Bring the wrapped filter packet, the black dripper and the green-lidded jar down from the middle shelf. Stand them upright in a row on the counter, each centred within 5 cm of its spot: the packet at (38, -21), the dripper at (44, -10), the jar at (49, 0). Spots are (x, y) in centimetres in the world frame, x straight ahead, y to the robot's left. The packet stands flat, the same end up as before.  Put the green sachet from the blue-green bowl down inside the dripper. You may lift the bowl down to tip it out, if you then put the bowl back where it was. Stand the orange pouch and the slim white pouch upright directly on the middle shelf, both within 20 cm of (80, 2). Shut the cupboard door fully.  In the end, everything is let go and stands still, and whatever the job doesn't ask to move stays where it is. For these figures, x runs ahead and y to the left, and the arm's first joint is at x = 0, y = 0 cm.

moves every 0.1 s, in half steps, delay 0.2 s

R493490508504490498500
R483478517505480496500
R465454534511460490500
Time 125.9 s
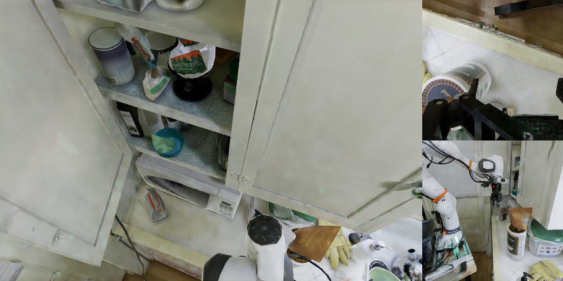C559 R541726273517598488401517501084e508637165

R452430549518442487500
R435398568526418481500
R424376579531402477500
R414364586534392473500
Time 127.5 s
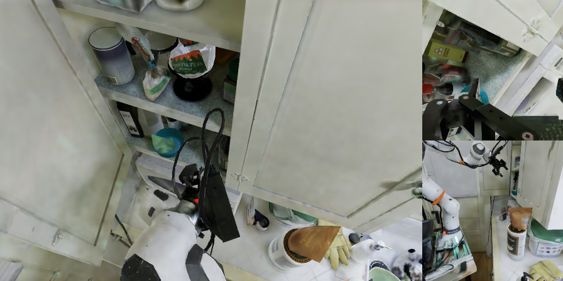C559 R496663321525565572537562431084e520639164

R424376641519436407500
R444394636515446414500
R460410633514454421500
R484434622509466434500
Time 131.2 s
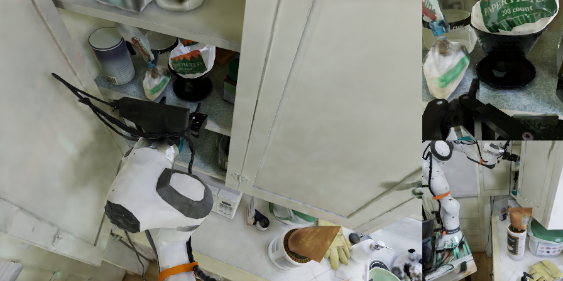C559 R483636364520529594598500479084e509634198

R516536620500494500500
R509522615
R504512608
R498504591
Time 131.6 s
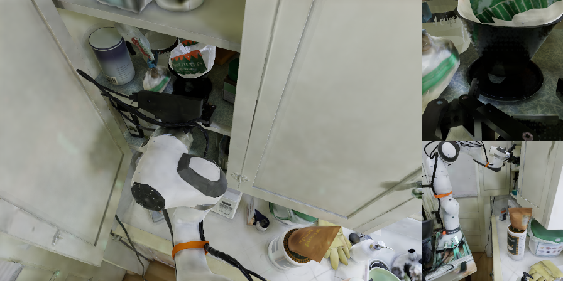C559 R488643377517529594598499483084e507635207

R496500577
R494498554
R495496536
R496496524499500503460
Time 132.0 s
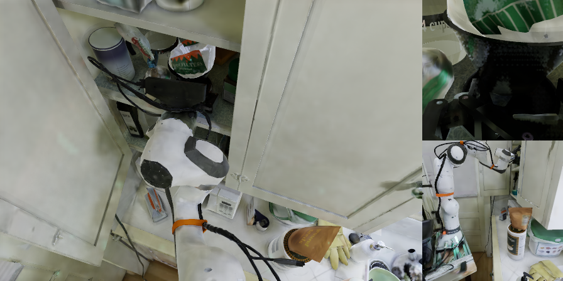C559 R489645388516529594599499483084e504638218

R495496518499500503460
R496498515499500503460
R495500513499500503460
R496500511499500503460
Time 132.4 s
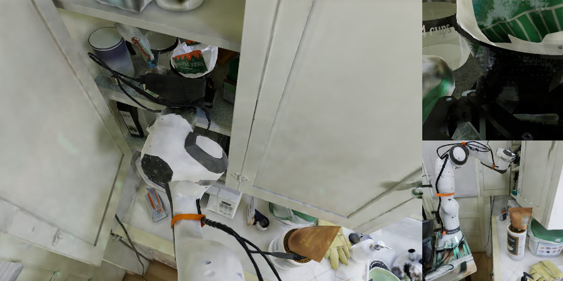C559 R489644390516529594599499483073e504639220

R497500508499500503460
R497488497
R497474488
R496466482
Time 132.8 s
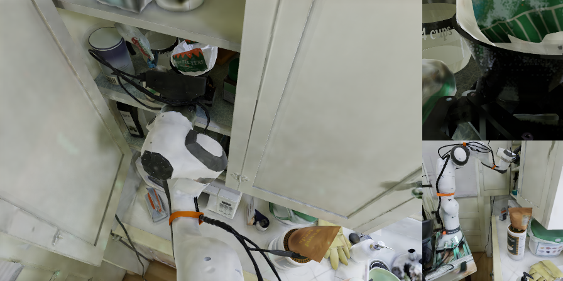C559 R488644392516530594599500484073e503640221

R495460476
R498468477
R500478476
R502486477
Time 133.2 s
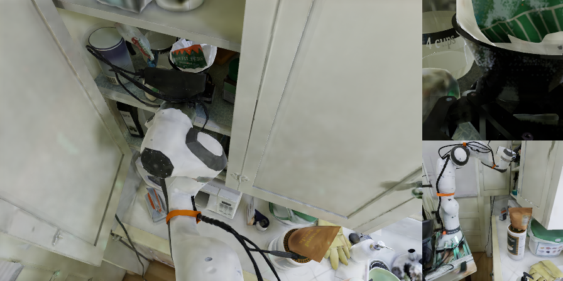C559 R487641392515529595599501484073e503640222

R501492479
R501492479
R501492479
R502492481
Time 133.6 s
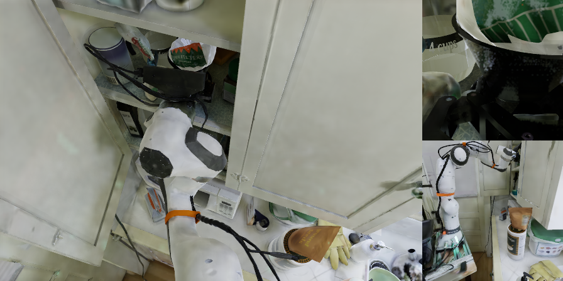C559 R487639391515529595599501484073e503640221

R501496484
R503502488
R503508492
R503510497
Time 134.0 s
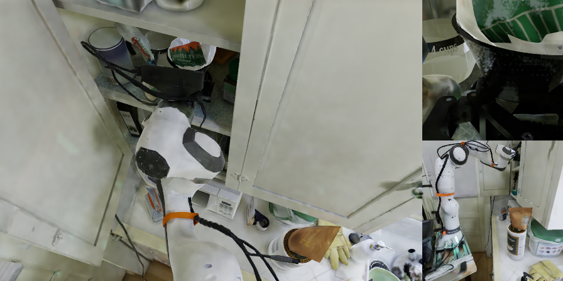C559 R487637389516529594599500483073e504639220

R502508499
hold
hold
R501496502
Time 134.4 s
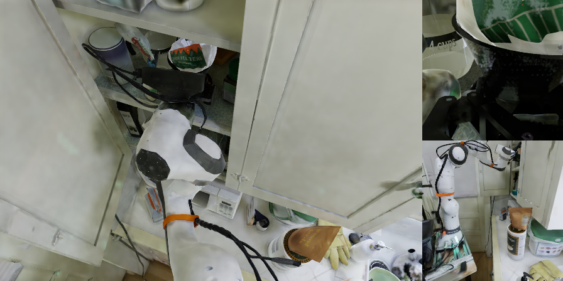C559 R488639389516530594599500483073e504639219

R501496502
R501496502
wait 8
R496498482
R491500462
R485500416
R479504373
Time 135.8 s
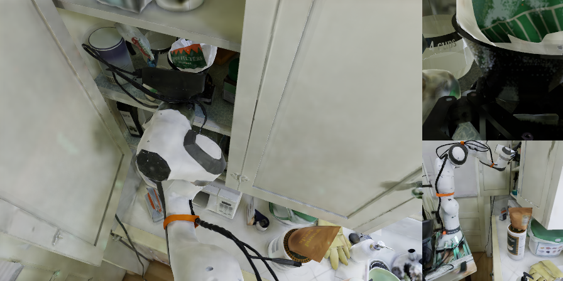C559 R488638388516530594599500484073e504638217

R473506332
R473510301
R476516282497504503490
R480520276497506503490
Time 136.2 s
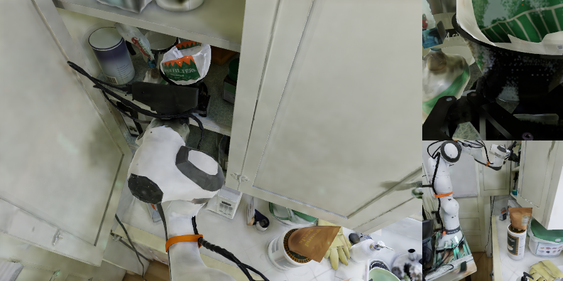C559 R483636375514528595599499486072e507635205

R495548282497506503490
R510572290497506503490
R541616331497508503490
R566650368497508503490
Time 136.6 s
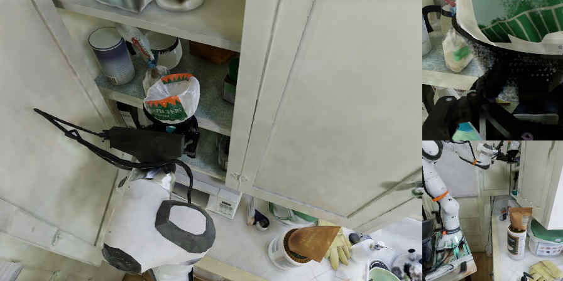C559 R478637346514528595599499486072e513634180

R586672409497508503490
R590678436500506504490
R585666454501504506490
R577650462501504506490
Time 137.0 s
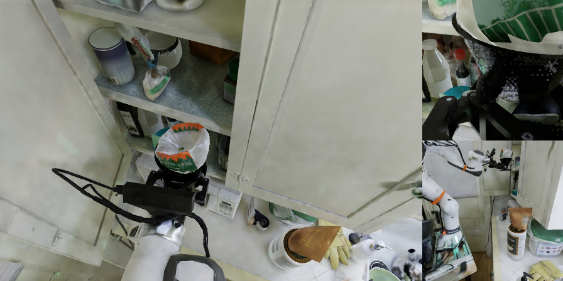C559 R486657328516529594599497484072e517639162

R568632466501504506490
R563618469502504508490
R562616471502504508490
R563618470504502509490
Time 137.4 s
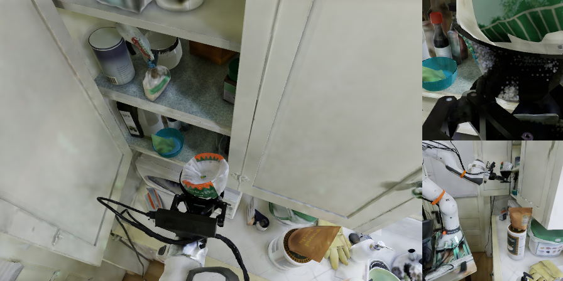C559 R497682323518530594598496483072e515640158

R564628472504504509490
R563636475505504506490
R558648477505510506490
R552656478505514506490
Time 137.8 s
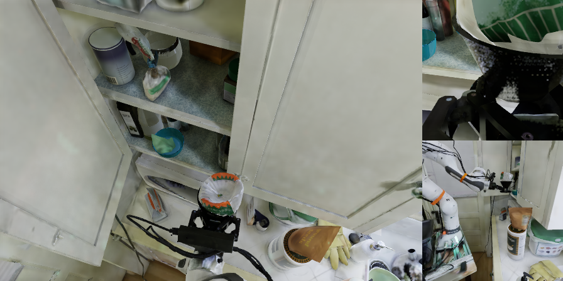C559 R508703317519531593598497482072e518640159

R542664481507522506490
R534668482507526506490
R522670485506532504490
R515670489505536502490
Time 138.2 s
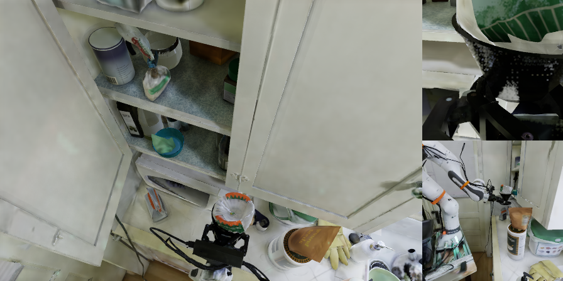C559 R517724313525531592597498475072e523639165

R506664493505542502490
R497660495504546500490
R491658500504548498490
R487656506505548497490
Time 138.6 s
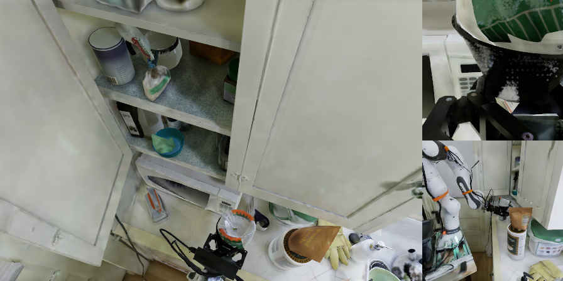C559 R521749307541531586591499457072e517634187

R488660508505550497490
R490668507507552497490
R492660506506550495490
R494652507508544494490
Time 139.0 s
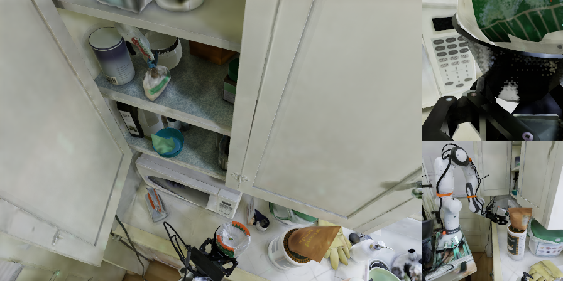C559 R520774303562533571575499434072e496641220

R498626510508532494490
R502602510510522493490
R505574511510514493490
R505554511510510493490
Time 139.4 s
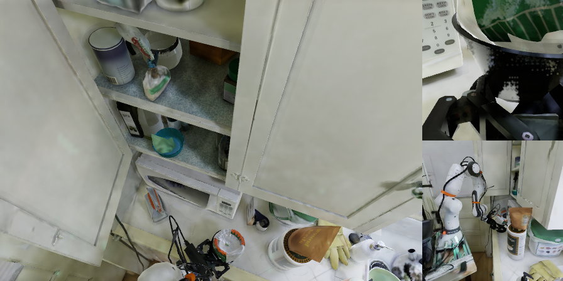C559 R518796301575534557561498421072e480657240

R502540510508506494490
R502530508508506494490
R503516507509504496490
R504504505509504496490
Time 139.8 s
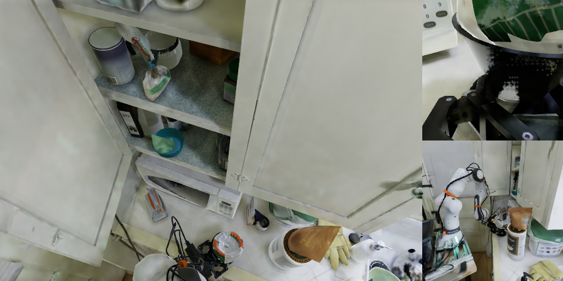C559 R519806302577533554558498419072e475667247

R504496505509504496490
R503496503507504497490
R503496503507504497490
R503496503507504497490
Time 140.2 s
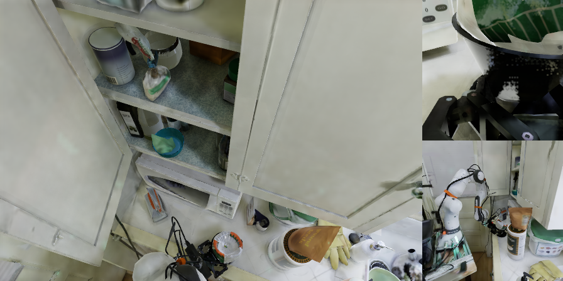C559 R518808302577532554558498419072e474669249

R503496503507504497490
R503496501505502496490
hold
hold
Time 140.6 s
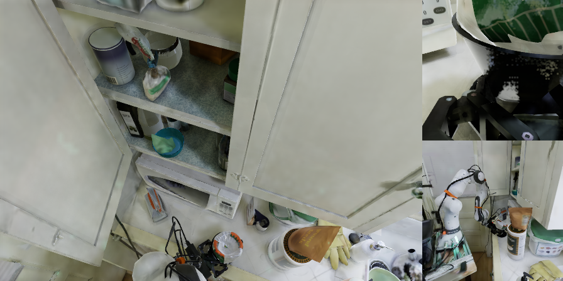C559 R519808303578531554557499418072e474670249

hold
hold
hold
hold
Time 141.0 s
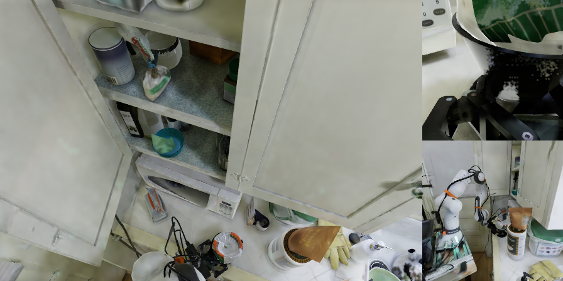C559 R519808303579529554556500417072e473671250

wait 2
R502498499500500500514
R502498499500500500512
R502498499500500500512
R500498500500500500506
R499500498
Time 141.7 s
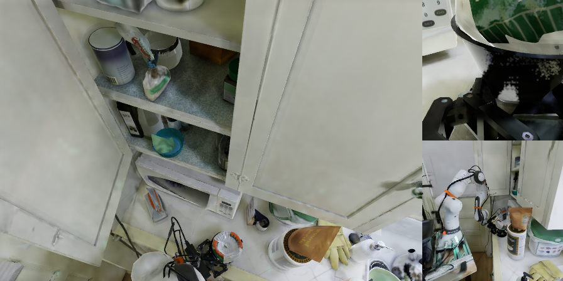C559 R519808303579529554557500418081e473671249

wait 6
R486498489
R470494479
R440478455
R413462437
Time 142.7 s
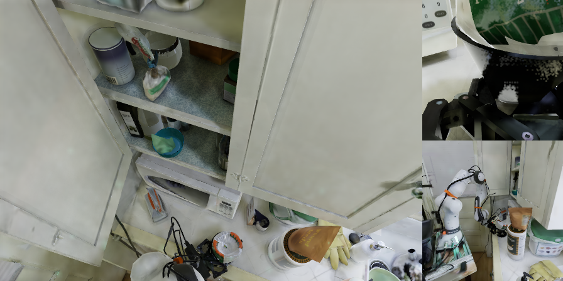C559 R518808302579528554556500417084e472671249

R414414425499500503500
R430370425499500503500
R454336440502520514500
R473318455504540527500
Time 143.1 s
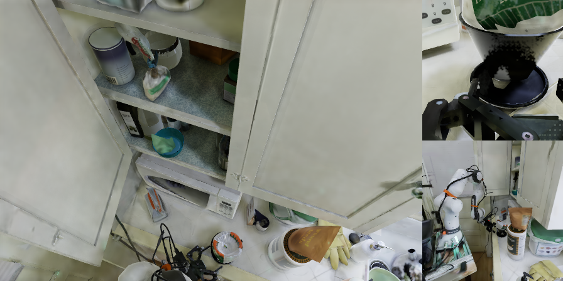C559 R507804294580529553555501417084e470666243

R485322476505558540500
R490332492507568548500
R496356502509574553500
R498376510510576555500
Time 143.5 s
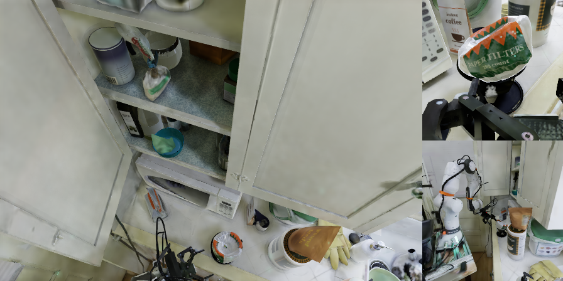C559 R501781286585538536534511407084e480648227

R499404522510576555493
R502424532510578555493
R508450540509578553487
R512468550509578553492
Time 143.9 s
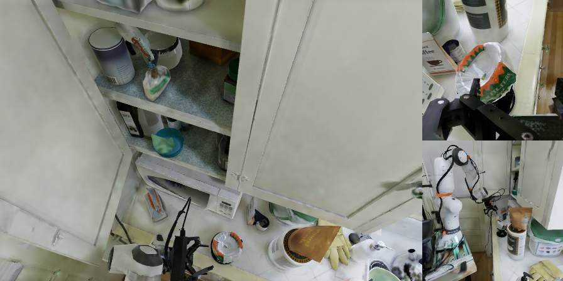C559 R500763286579561504489521403080e494638214

R514488558511578552484
R516500563511576552491
R517506560509568544487
R515510557509558538494
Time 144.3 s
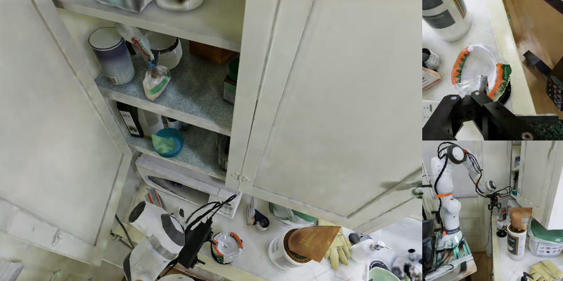C559 R500758289559579481448518416066e500637212

R511512548506542528493
R508512540503530521500
R505510531501516511500
R506508523498508505500
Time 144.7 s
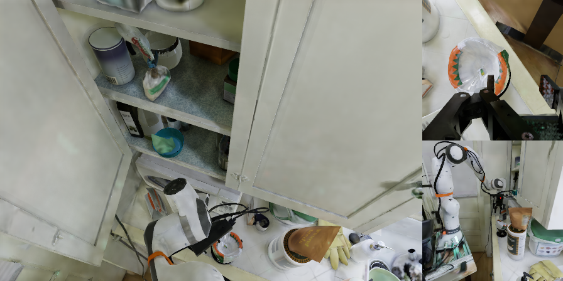C559 R502758296529591471419507442052e503637214

R507508521
R508506518
R510506517
R510504517
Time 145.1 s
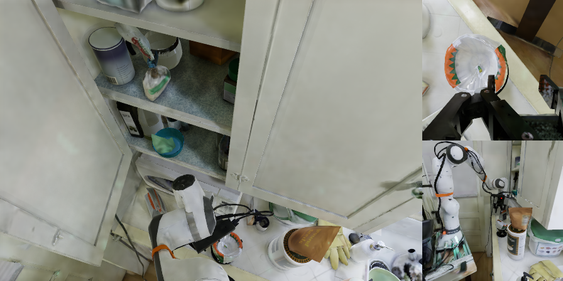C559 R501759297523592469415504447051e504637215

R511504515
R507504510
R504502505
hold
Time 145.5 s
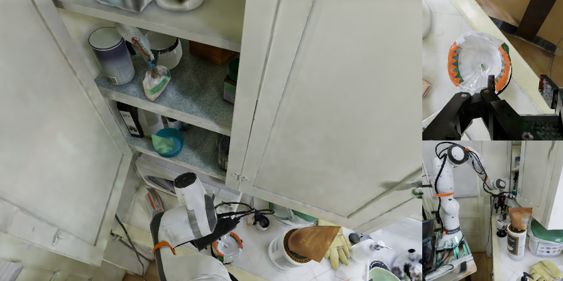C559 R502759299523592469415504448051e503638216

R497496497
R497496495
R500496496
R502496495
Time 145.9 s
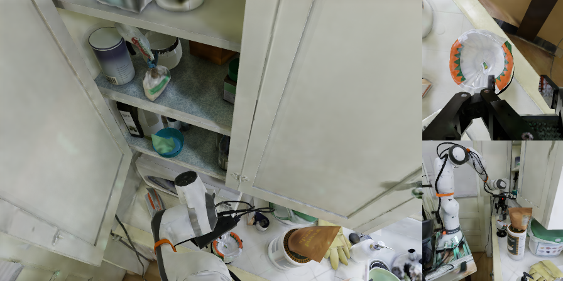C559 R503760300523592469415503447051e503638218

R502496495
R502496495
R501496497
R499496498
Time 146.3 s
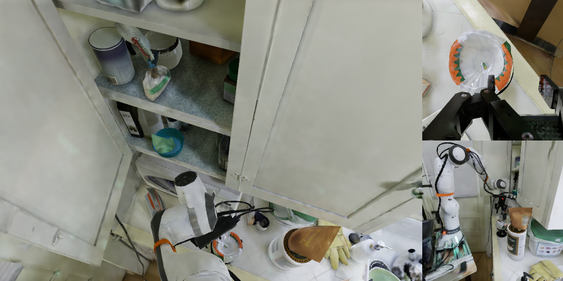C559 R503760300523592468415503447051e503638218

R499496498
hold
hold
hold
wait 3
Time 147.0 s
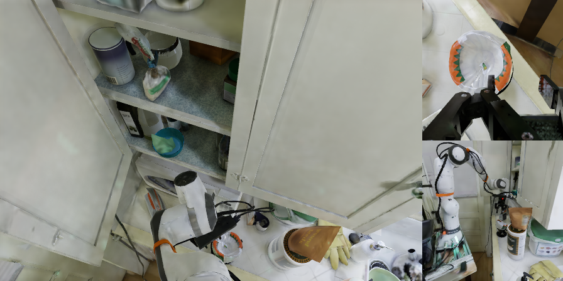C559 R502759299523592469415503447051e503638218

hold
R505518496502502499500
R510536493502504499500
R516564488502508499500
R523590487502512499500
R523598487502512499500
R520598486502510499500
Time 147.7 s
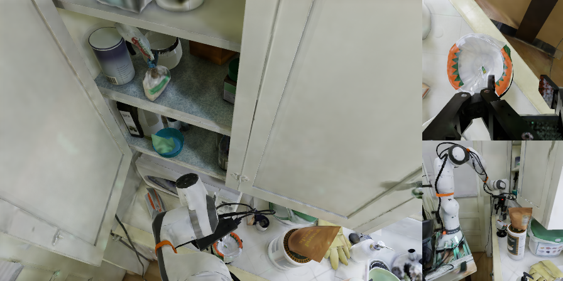C559 R504762298523592468415503448051e503638218

R515580489504508500500
R510564493504506500500
R505542497504506500500
R503526503504506500500
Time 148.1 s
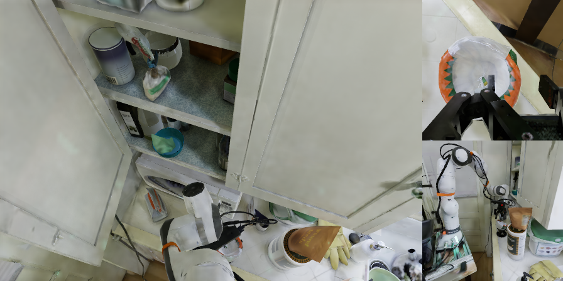C559 R507774294522591466414502450051e503640222

R501518506506506499460
R502516508506504499460
R501516506504504500460
R503516505504504500462
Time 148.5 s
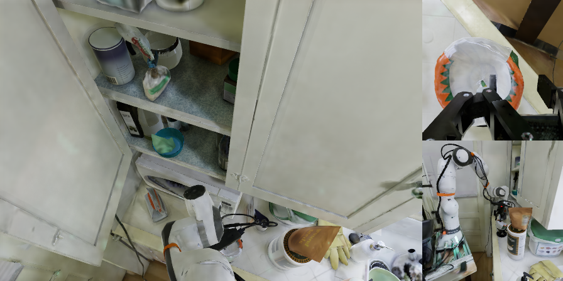C559 R507777294522592466413502450043e503641224

R502514504504504498471
R499510503502504499480
R498492501502502499486
R497476499500500500487
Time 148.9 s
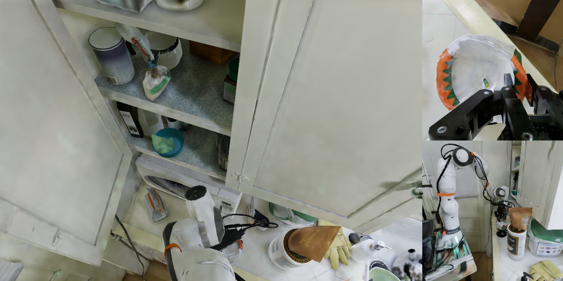C559 R508777294522592468413503452014e503641224

R497450499500500500488
R497426499500500500488
R497418499
R498416496
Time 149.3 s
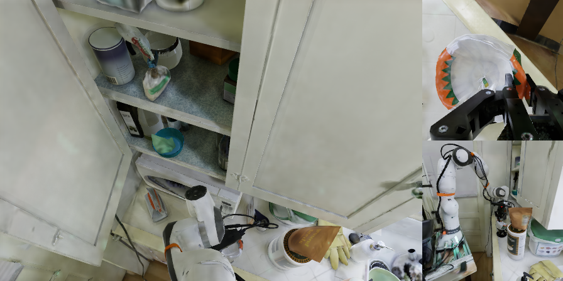C559 R508776295521592468412504452012e503640223

R498434496
R498452496
R498466496
R500472496
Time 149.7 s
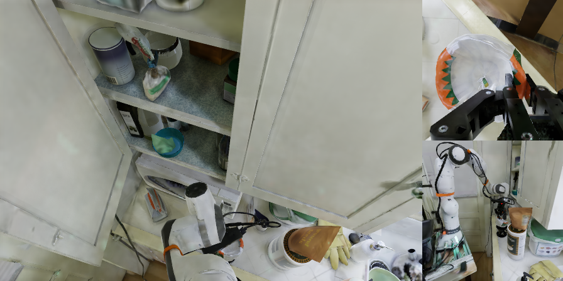C559 R507770295521593469412504453012e504639219

R500474496
R500474496
R499476498
R500480500
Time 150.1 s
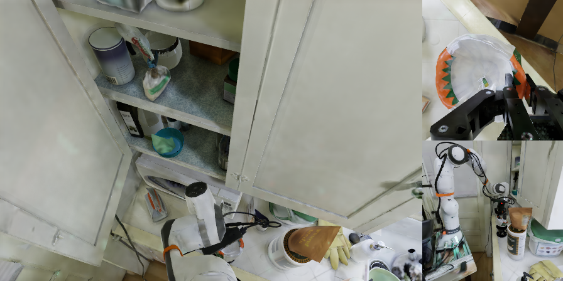C559 R507768295521593468412504453012e504638218

R501488502
R503496501
hold
R502504499
